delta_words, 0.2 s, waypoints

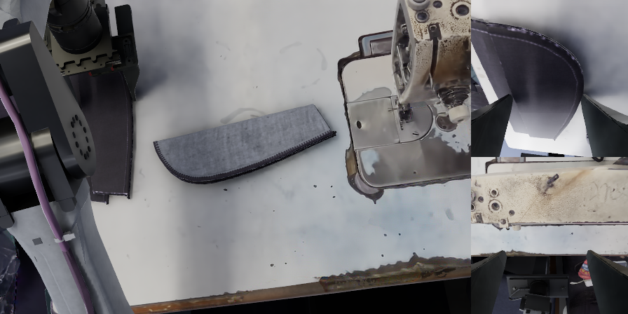R 211 417 291, -5 87 49, 100 1 8, 87. L -292 711 372, -7 100 -5, 98 8 20, 75. Camera 727, -14 92 35, 99 15 0

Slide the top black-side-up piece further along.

R right 0 tipaway 0 L right 1 up 4 away 1 tipleft 1
